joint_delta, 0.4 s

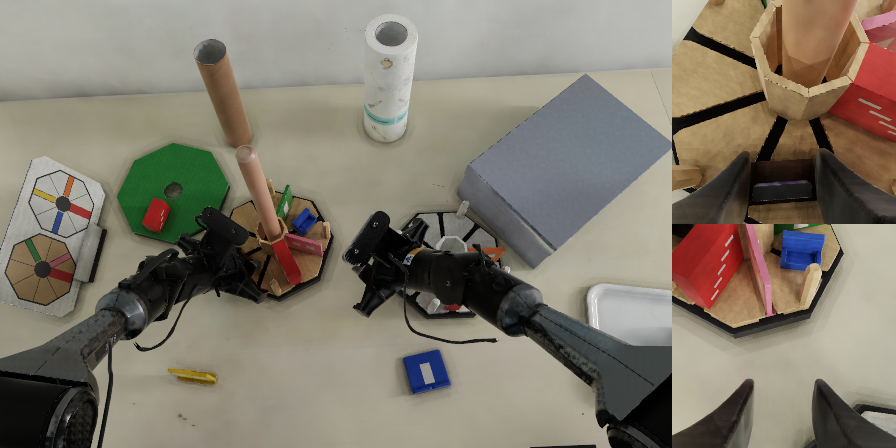R joints 37 101 -55 35 17 -49, 327 -28 100, 38 45 -81, 79 -61 4, 33. L joints -11 103 -44 -71 17 94, 357 174 55, 43 -34 -84, -62 -78 0, 36. Camera 70 22 865, 39 0 -92, -5 -100 -2

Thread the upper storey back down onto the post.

R628332806732093587501 L500496500532507476464
